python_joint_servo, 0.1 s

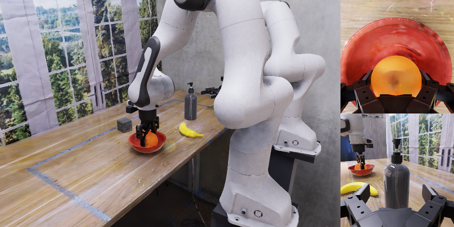R joints -40 37 -8 -124 76 83 153, 459 -386 127, 50 86 -4, 87 -50 0, 85. L joints -17 20 1 -138 -1 158 -64, 476 117 45, 0 0 -100, 7 -100 0, 72. Camera -187 913 569, 53 -77 -36, -82 -57 0
right.servo_j([-0.690, 0.645, -0.144, -2.165, 1.319, 1.441, 2.662])
right.gripper.move(0.085)
left.servo_j([-0.293, 0.341, 0.020, -2.414, -0.011, 2.756, -1.121])
left.gripper.move(0.072)

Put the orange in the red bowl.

left.servo_j([-0.296, 0.353, 0.019, -2.415, -0.011, 2.769, -1.125])
left.gripper.move(0.085)
